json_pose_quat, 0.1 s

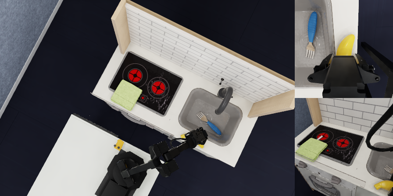R 262 -181 22, 1 0 -100, -100 -2 -1, 50. Camera 147 0 1445, 11 6 -99, 50 -86 1
{"arm": {"position": [0.262, -0.181, 0.022], "rotation": [0.003, -0.715, 0.700, -0.002], "gripper": 0.050}}

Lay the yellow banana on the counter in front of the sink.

{"arm": {"position": [0.263, -0.181, 0.026], "rotation": [0.000, -0.715, 0.699, -0.005], "gripper": 0.051}}
